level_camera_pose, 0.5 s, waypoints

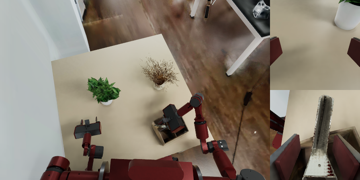R 167 1177 312, -59 76 -29, -26 16 95, 44. L -314 1214 365, -15 62 77, 98 0 19, 92. Camera 1321, 0 90 44, 100 0 0
R542794328441576471474516595044 L421804341485562577598500519092

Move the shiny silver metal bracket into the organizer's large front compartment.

R545789329441575471473516595063 L421804341486562577598500519092
